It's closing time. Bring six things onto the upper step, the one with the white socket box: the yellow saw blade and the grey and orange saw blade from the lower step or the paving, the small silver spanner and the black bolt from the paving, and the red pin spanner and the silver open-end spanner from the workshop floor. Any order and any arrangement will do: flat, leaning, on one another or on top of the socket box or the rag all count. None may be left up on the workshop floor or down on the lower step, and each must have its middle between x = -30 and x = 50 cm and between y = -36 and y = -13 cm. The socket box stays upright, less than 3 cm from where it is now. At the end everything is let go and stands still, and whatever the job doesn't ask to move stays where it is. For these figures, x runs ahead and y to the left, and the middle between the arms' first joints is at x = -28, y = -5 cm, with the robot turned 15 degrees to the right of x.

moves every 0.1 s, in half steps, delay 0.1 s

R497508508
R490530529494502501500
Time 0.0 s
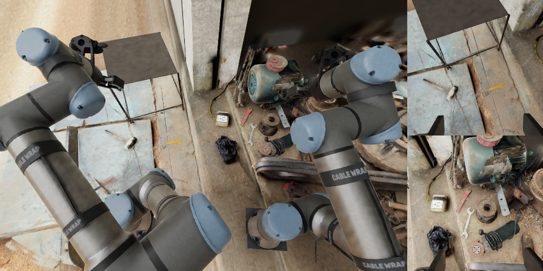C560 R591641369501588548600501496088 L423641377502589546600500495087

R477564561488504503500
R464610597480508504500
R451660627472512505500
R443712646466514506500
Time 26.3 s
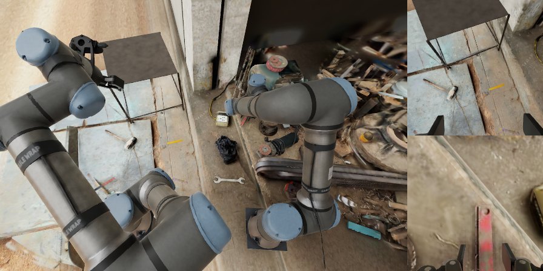C560 R571763431500600500412500548045 L423641377502589546600500495087

R500510500
R500510500
R500510500
R500508500
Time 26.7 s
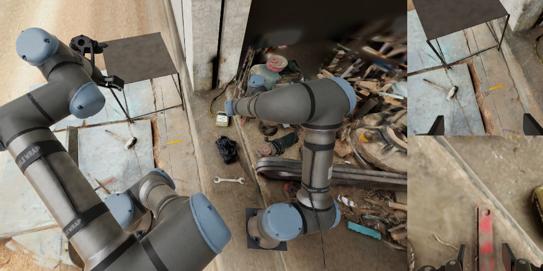C560 R571764431500600500412500548045 L423641377502589546600500495087

R500508500
R500508500
R500508502
R500508502
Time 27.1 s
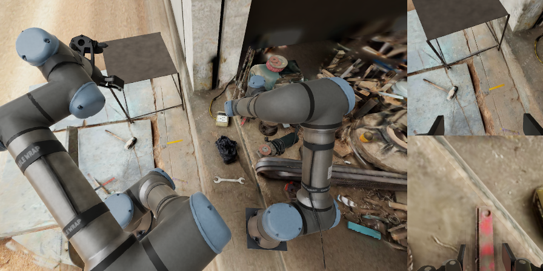C560 R571765431500600500412500548045 L423641377502589546600500495087

R500508502
R500508502
R498506502
R498504502
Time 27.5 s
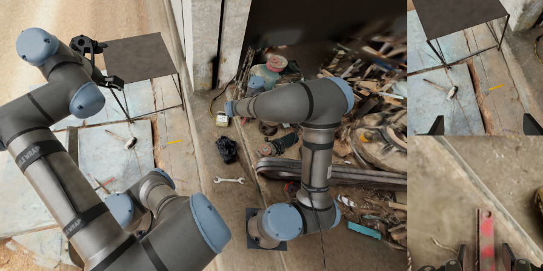C560 R571767431500600500412500548045 L423641377502589546600500495087

hold
hold
hold
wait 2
R500500502500500500460
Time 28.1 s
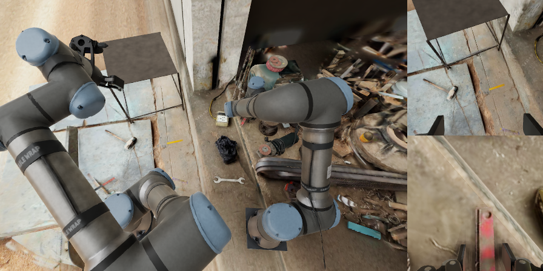C560 R570767431500600500412500548045 L423641377502589546600500495087

R500500500500500502460
R500500500500500502460
hold
R502500500500500500470
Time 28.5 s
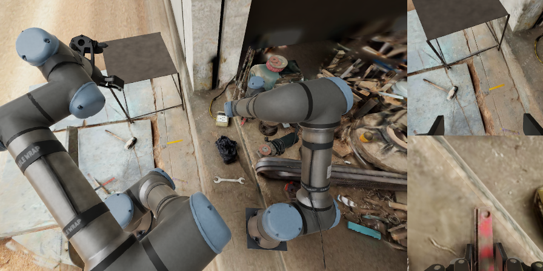C560 R570767432500600500412500548026 L423641377502589546600500495087

R502500500500500500475
R502500498500500500475
R502500498500500500475
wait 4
R499500488
R497498478
R494498468
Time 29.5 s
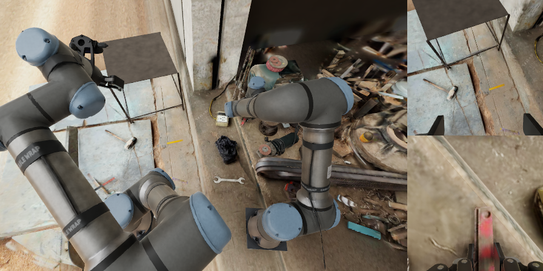C560 R571767431500600500412499548026 L423641377502589546600500495087

R493498461
R491494459
R491490459
R490480467
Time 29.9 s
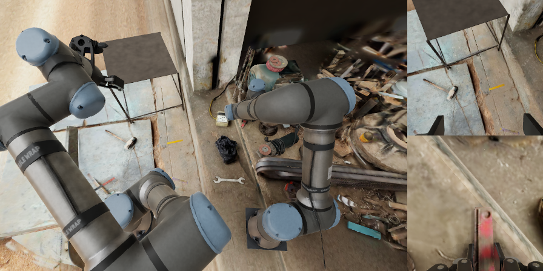C560 R570767426500600500412500548026 L423641377502589546600500495087

R491468477
R490462481
R488460481
R487460479
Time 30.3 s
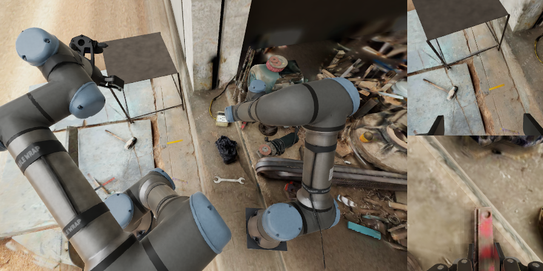C560 R569764423500600500412500548026 L423641377502589546600500495087

R485462476
R483462476
R483462474
R483464474
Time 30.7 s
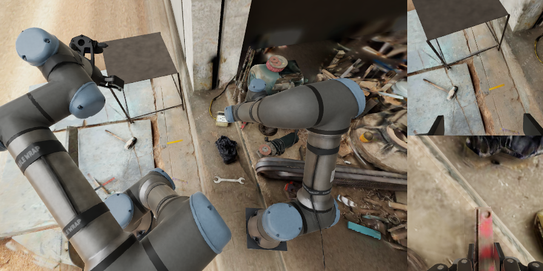C560 R568759420500600500412500548026 L423641377502589546600500495087

R485466474
R488474481
R490482487
R493488493
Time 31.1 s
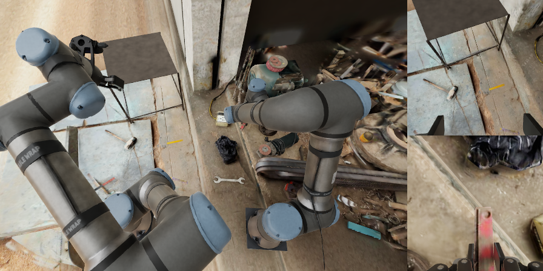C560 R567756417500600500412500548026 L423641377502589546600500495087

R496492497
R496494500
R496496500
R496496500
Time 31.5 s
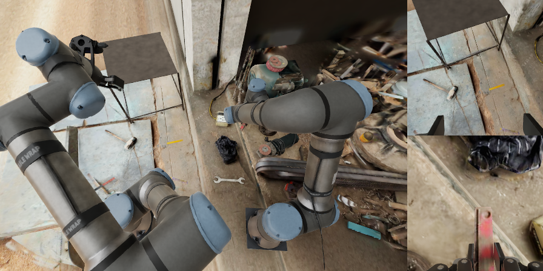C560 R566755417500600500412500548026 L423641377502589546600500495087

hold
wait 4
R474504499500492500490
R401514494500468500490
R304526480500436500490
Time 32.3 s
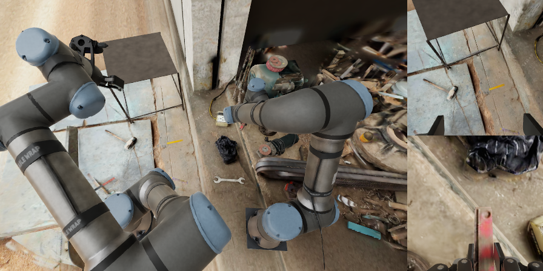C560 R564755417500600500412500547026 L423641377502589546600500495087

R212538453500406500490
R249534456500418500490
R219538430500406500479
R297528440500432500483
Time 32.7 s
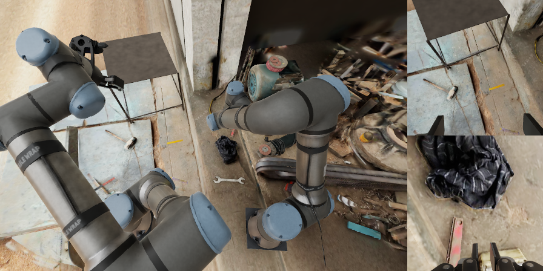C560 R534759412500600500401500514012 L423641377502589546600500495087

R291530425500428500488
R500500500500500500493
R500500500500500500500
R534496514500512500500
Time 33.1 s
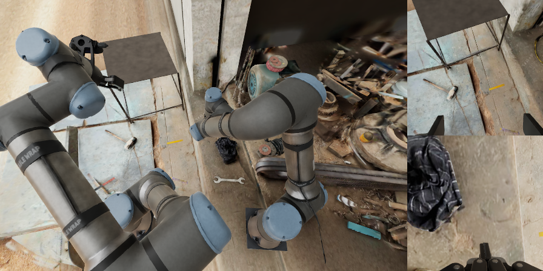C560 R518761407500600500400500496000 L423641377502589546600500495087

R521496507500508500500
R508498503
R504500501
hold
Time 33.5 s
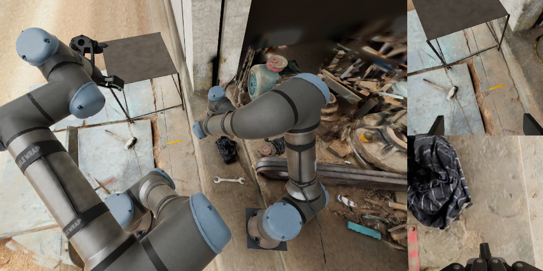C560 R520760408500600500400500499000 L423641377502589546600500495087

hold
R508500501500516500540
R512500501500530500540
R516500502500546500540
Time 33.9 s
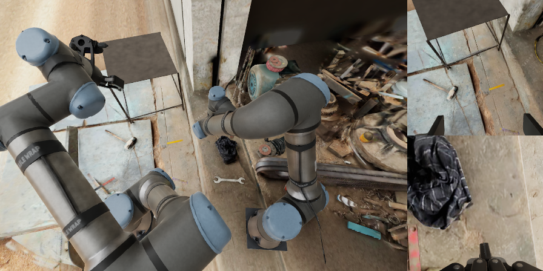C560 R521760408500600500400500502001 L423641377502589546600500495087

R520500502500556500540
R523500503500562500530
R523502503500564500515
R523502503500566500500
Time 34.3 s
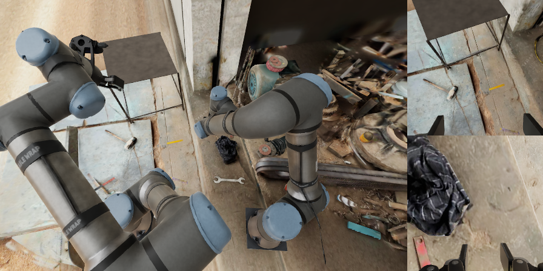C560 R523760408500600500403500526041 L423641377502589546600500495087

R523502503500568500500
R523500503500568500500
R525500503500568500500
R525500503500568500500
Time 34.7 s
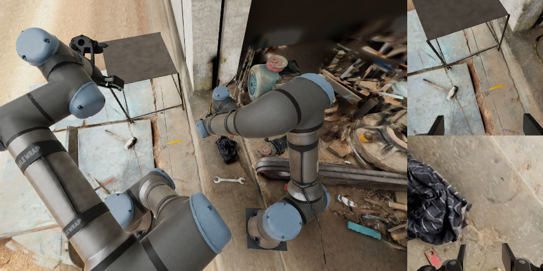C560 R526761409500600500414500552044 L423641377502589546600500495087

R525500503500568500500
R522500501500568500500
R522500501500568500500
R522502501500568500500
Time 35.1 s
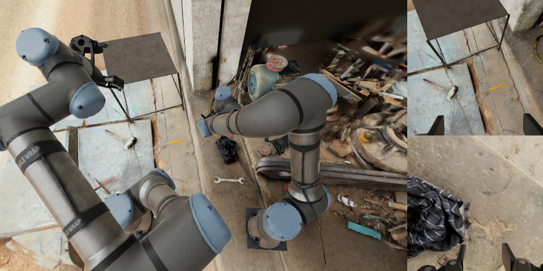C560 R529761409500600500432500574044 L423641377502589546600500495087

R523502503500568500500
R523502503502568500500
R523500503502566500500
R525500503500566500500
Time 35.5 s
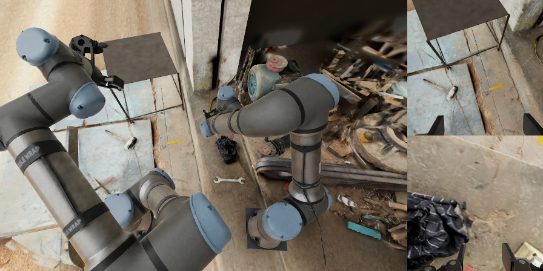C560 R532761409500600500456500590044 L423641377502589546600500495087

R525500503500566500500
R525500503500568500500
R524502501500568500500
R522502501500568500500
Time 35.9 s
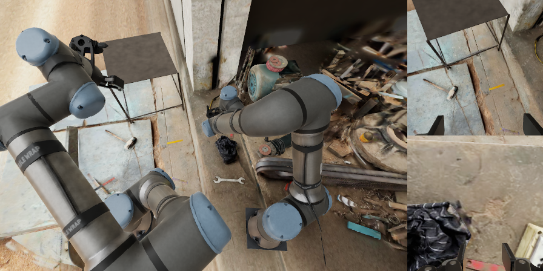C560 R535761409500600500483500598044 L423641377502589546600500495087

R523502503500568500500
R523500503500568500500
R523500503500568500500
R523500503500568500500
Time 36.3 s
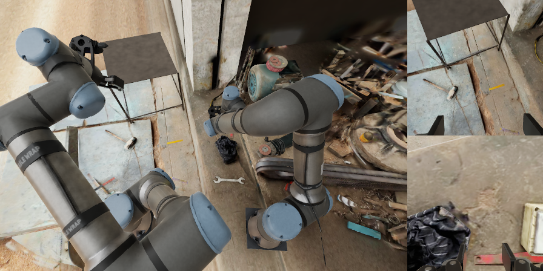C560 R538761410500600500511500599044 L423641377502589546600500495087

R524500501500568500500
R524502501500568500500
R524502501500568500500
R523502503500568500500
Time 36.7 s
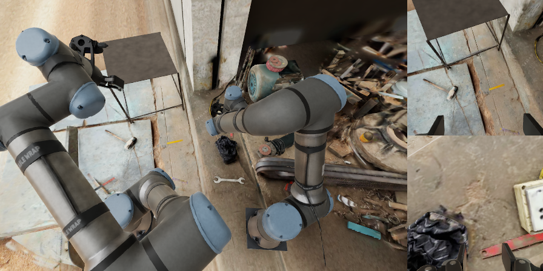C560 R541761410500600500539500592044 L423641377502589546600500495087

R523500503500568500500
R523500503500568500500
R523500503500566500500
R522500501502566500500
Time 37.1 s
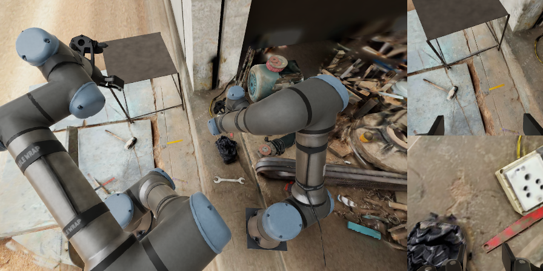C560 R543762410500600500563500577044 L423641377502589546600500495087

R522500501502564500500
R518500502502552500500
R516500502500548500500
R516500502500544500500
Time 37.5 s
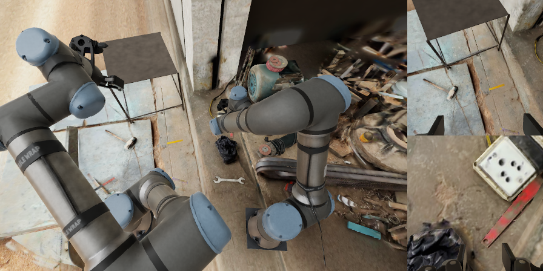C560 R546762410500600500581500559044 L423641377502589546600500495087

R514502502500542500500
R514502502500542500500
R512502503500540500500
R512502501500536500500
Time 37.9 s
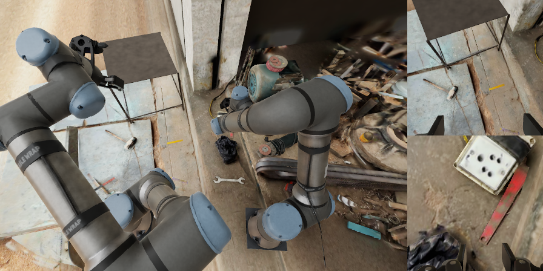C560 R548762410500600500590500544044 L423641377502589546600500495087

R512502501500534500500
R508502501500524500500
R508502501500522500500
R506500501500522500500
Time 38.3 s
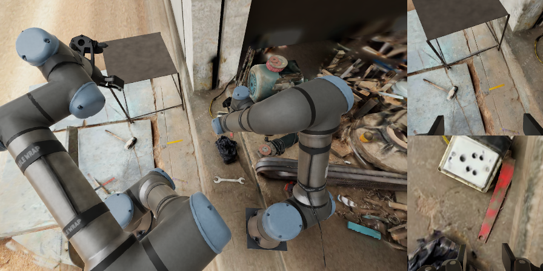C560 R549762410500600500595500532044 L423641377502589546600500495087

R508502501500522500500
R508502501500522500500
R508502501500522500500
R508502501500522500500
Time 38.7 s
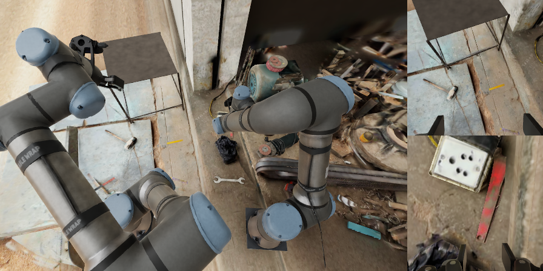C560 R550762411500600500597500523044 L423641377502589546600500495087

R506502501500522500500
R508502499500522500500
R508502499500522500500
R508502499500522500500
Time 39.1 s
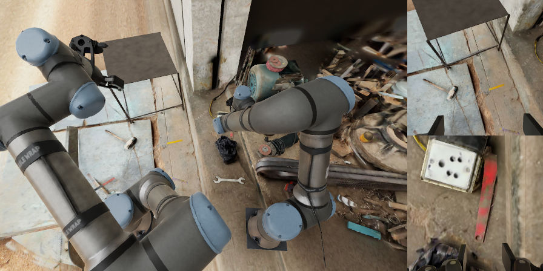C560 R551762411500600500599500514044 L423641377502589546600500495087

R508502501500522500500
R506500501500518500500
R504500501500512500500
R502500500500508500500
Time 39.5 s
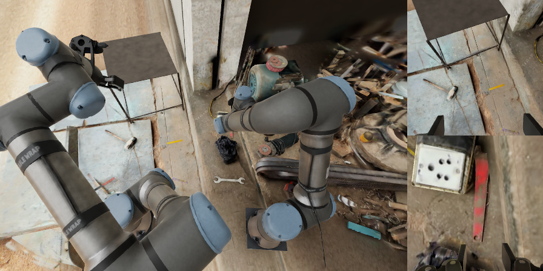C560 R552762411500600500600500506044 L423641377502589546600500495087

hold
hold
hold
hold
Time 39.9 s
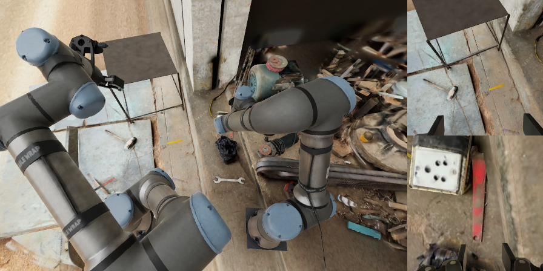C560 R552762411500600500600500504044 L423641377502589546600500495087

R498512500500502500484
R496522500500502500484
R496532500500504500484
R496540499500506500490
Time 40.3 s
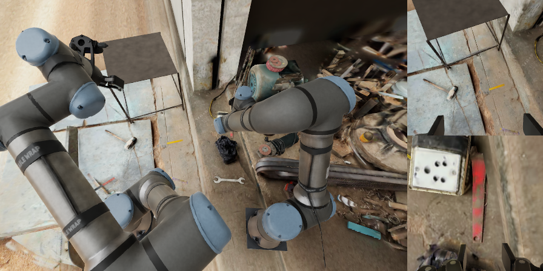C560 R552763411500600500600500503031 L423641377502589546600500495087

R496536499
R496536499
R496534499500504500500
R496532499
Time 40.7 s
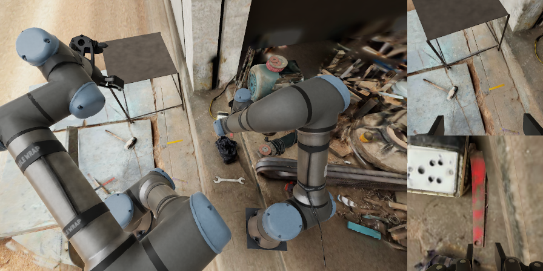C560 R551767411500600500600500500028 L423641377502589546600500495087

R496526499500504500500
R496526499
R496524499500504500500
R496524499
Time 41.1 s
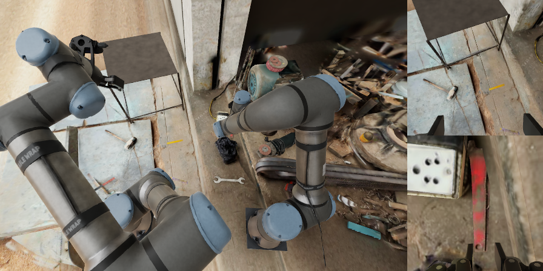C560 R551770411500600500600500499028 L423641377502589546600500495087

R498524498
R498522498498504500500
R498520498
R498518498
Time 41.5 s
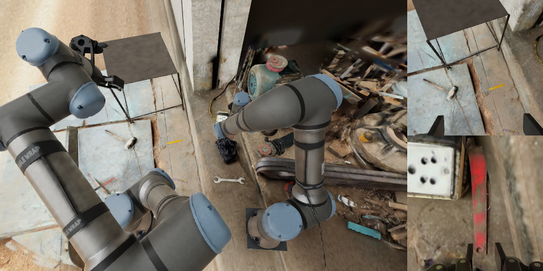C560 R551772410500600500600500497028 L423641377502589546600500495087

R498516500
R498516500
R498514500
R498514500
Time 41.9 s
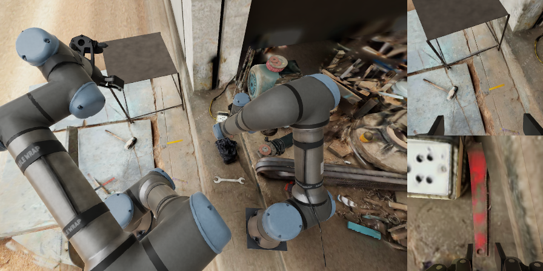C560 R551774410500600500600500496028 L423641377502589546600500495087

R498512500
R498510500
R498510500
R498510500
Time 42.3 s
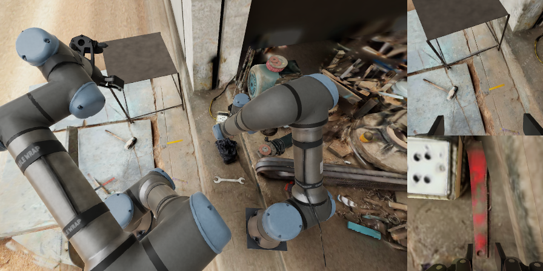C560 R551775410500600500600500496028 L423641377502589546600500495087

R498510500
R498512500
R498512502
R498512502
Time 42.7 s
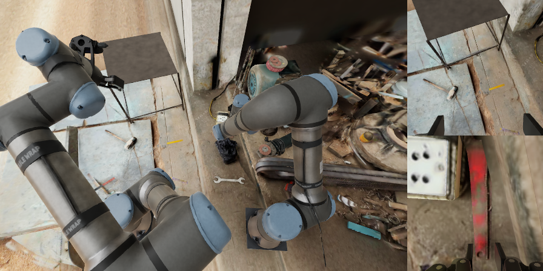C560 R551776410500600500600500496028 L423641377502589546600500495087

R498512502
R498510500
R498508500
R498506500
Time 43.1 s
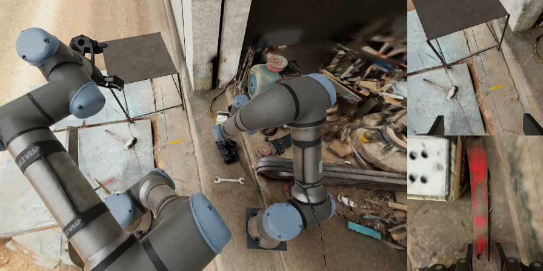C560 R551777410500600500600500496028 L423641377502589546600500495087

R498504500
R498504500
R498504500
hold
hold
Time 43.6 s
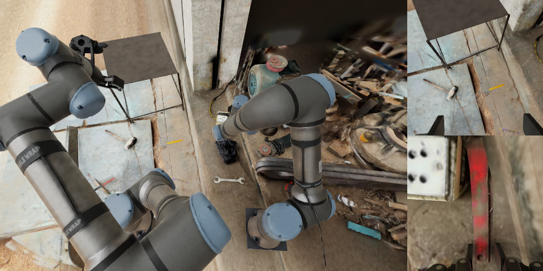C560 R551777410500600500600500496028 L423641377502589546600500495087

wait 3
R500500500
R500502500
R500504500
R500506500
R500506500
R500506500
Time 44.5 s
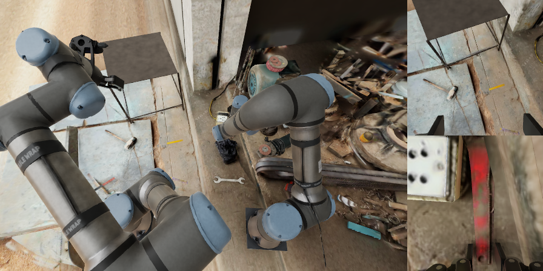C560 R550778410500600500600500496028 L423641377502589546600500495087

hold
hold
hold
hold
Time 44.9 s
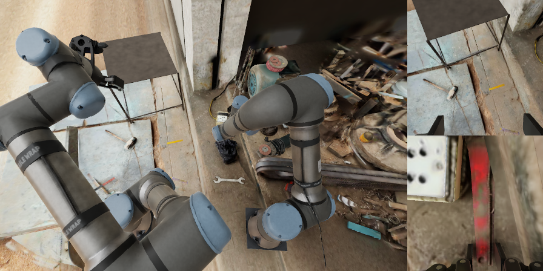C560 R550779410500600500600500496028 L423641377502589546600500495087

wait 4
R500500500500502500472
R500500500502502500472
R500500500500502500472
hold
